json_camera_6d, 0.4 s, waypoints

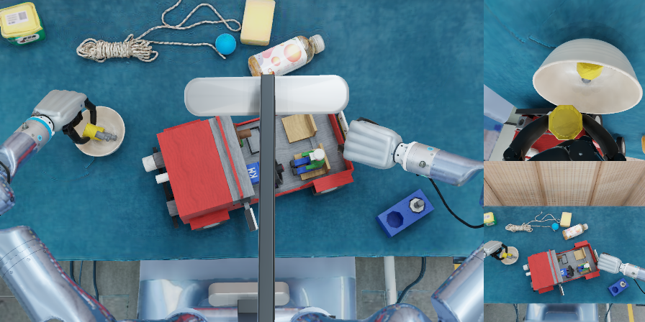R 252 -30 1256, 6 28 96, -98 -16 11, 21, tips -29 100 109, -51 116 132, -53 87 95, -55 85 65, -70 83 53. L -331 -64 1307, 58 49 65, 25 -87 42, 29, tips 21 100 116, 44 119 138, 38 76 82, 48 75 63, 62 70 51. Camera 1346, 0 -25 -97
{"right": {"position": [0.252, -0.030, 1.256], "rotation": [-0.184, 0.946, -0.266, -0.981, -0.160, 0.110], "gripper": 0.021, "thumb": [-0.029, 0.100, 0.109], "index": [-0.051, 0.116, 0.132], "middle": [-0.053, 0.087, 0.095], "ring": [-0.055, 0.085, 0.065], "little": [-0.070, 0.083, 0.053]}, "left": {"position": [-0.331, -0.064, 1.307], "rotation": [-0.773, 0.084, 0.629, 0.251, -0.870, 0.424], "gripper": 0.029, "thumb": [0.021, 0.100, 0.116], "index": [0.044, 0.119, 0.138], "middle": [0.038, 0.076, 0.082], "ring": [0.048, 0.075, 0.063], "little": [0.062, 0.070, 0.051]}}

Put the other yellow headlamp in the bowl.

{"right": {"position": [0.294, -0.009, 1.251], "rotation": [-0.302, 0.901, -0.311, -0.953, -0.281, 0.109], "gripper": 0.031, "thumb": [-0.030, 0.099, 0.109], "index": [-0.051, 0.118, 0.133], "middle": [-0.053, 0.087, 0.095], "ring": [-0.055, 0.085, 0.065], "little": [-0.070, 0.083, 0.053]}, "left": {"position": [-0.332, -0.063, 1.309], "rotation": [-0.777, 0.081, 0.624, 0.258, -0.863, 0.434], "gripper": 0.000, "thumb": [0.021, 0.099, 0.116], "index": [0.044, 0.119, 0.138], "middle": [0.038, 0.076, 0.082], "ring": [0.048, 0.075, 0.063], "little": [0.062, 0.070, 0.051]}}
